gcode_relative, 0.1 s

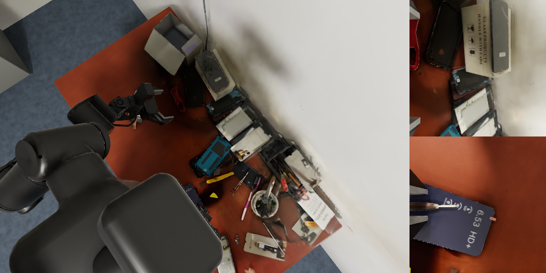R 72 -58 26, -6 26 -96, 97 24 0, 27. L 241 324 139, 76 -24 -61, -25 -97 6, 107. Camera 187 28 1048, 10 13 -99, 81 -59 0

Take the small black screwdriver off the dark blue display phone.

T1 G91 G1 X-0.6 Y0.7 Z-0.1 A0.2 B0.1 C0.0 S0.0
